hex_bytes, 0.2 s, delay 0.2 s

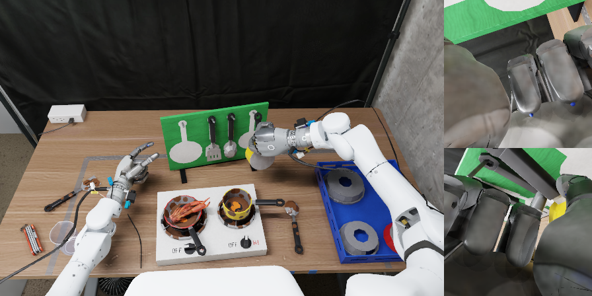R 123 805 755, -22 38 90, 97 3 23, 16, tips -59 -151 230, -56 -174 230, -30 -144 134, -9 -147 130, 10 -154 122. L -221 861 730, 92 -9 39, -31 47 83, 95, tips -74 115 223, -77 229 222, -30 153 127, -9 155 124, 10 161 115. Camera 1013, 0 75 66, 100 0 0

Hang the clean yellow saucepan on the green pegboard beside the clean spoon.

7FC80A84B800800800FFF800800800800800800800800800800800800800800800800800800800800800000800800800800800800800800800800800800800800800
